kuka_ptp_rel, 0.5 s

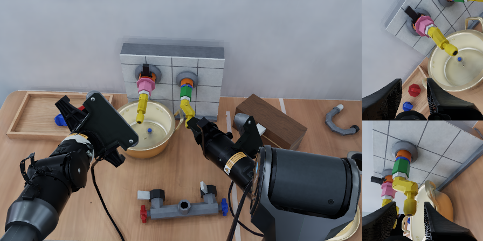R joints -12 91 -16 -49 -64 88, 325 -48 130, 79 57 -20, 3 -36 -93, 36. L joints -2 52 -24 -16 6 64, 290 150 189, 88 -1 -47, -36 -65 -67, 33. Camera -133 -41 702, 64 4 -77, 6 -100 0

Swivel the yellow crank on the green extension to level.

R: PTP_REL {A1 3.29, A2 3.45, A3 -1.23, A4 4.48, A5 -1.84, A6 -1.73}
R: GRIP(36.2)
L: GRIP(33.6)
